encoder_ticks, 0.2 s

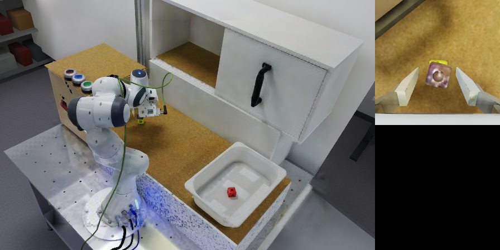R joints 24 -29 13 -158 18 143 16, 330 259 59, 16 22 -96, 81 -59 0, 65. Camera -550 -820 1177, 58 49 -65, 68 -73 6
2323,1721,2198,256,2250,3671,2230,65

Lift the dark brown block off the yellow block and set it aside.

2323,1723,2198,254,2252,3675,2227,23
